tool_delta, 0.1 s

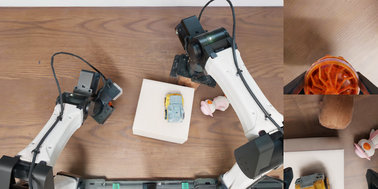R 162 692 304, 6 99 14, 96 -2 -28, 84. L -123 817 238, 22 95 23, 73 -1 -68, 51. Camera 879, 1 94 33, 100 -1 0

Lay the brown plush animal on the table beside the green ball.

R530503512502501506506 L500500500500500500458
